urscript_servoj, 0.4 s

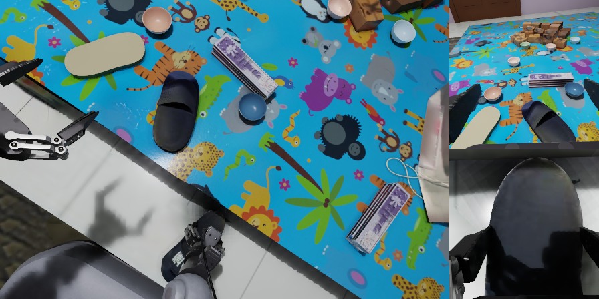R joints -50 73 -40 50 70 -1 29, 344 -126 32, 42 0 -91, -2 -100 -1, 87. L joints 102 -63 -27 -128 -20 8 -8, 418 212 551, 95 -14 -28, -15 -99 -1, 100. Camera 367 -6 931, 25 -2 -97, 54 -83 16
servoj([-0.8697, 1.2672, -0.7057, 0.8666, 1.2263, -0.0107, 0.5063]) # right
rq_move(35) # right
servoj([1.7716, -1.1040, -0.4790, -2.2372, -0.3454, 0.1459, -0.1438]) # left
rq_move(0) # left

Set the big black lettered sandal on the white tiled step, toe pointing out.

servoj([-0.8626, 1.3060, -0.7120, 0.7784, 1.2208, 0.0069, 0.4668]) # right
rq_move(137) # right
